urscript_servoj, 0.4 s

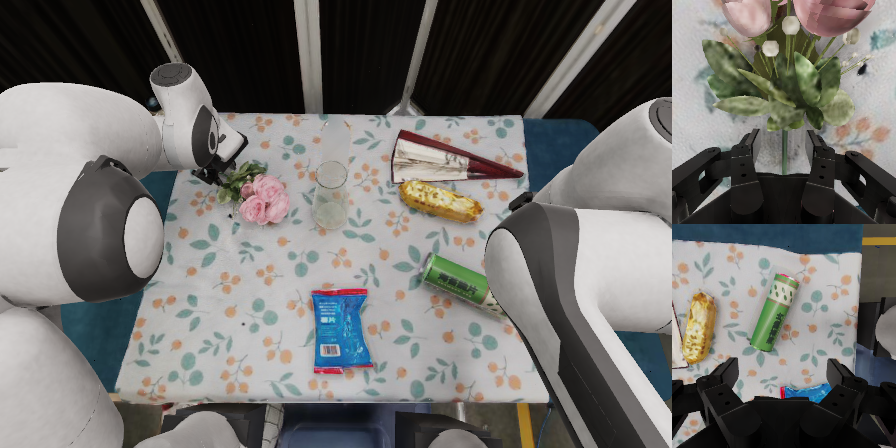R joints -1 -39 0 -153 -1 113 44, 334 -257 306, -1 -2 -100, -100 -1 1, 85. L joints 3 33 2 -113 -3 146 81, 605 306 32, -1 -1 -100, -88 48 1, 45. Camera 156 2 854, 37 2 -93, 6 -100 1
servoj([-0.0105, -0.6870, 0.0023, -2.6720, -0.0189, 1.9780, 0.7745]) # right
rq_move(0) # right
servoj([0.0544, 0.5823, 0.0403, -1.9741, -0.0468, 2.5428, 1.4081]) # left
rq_move(121) # left

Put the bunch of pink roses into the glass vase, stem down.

servoj([0.0382, 0.5924, 0.0496, -1.9865, -0.0428, 2.5760, 1.3789]) # left
rq_move(157) # left
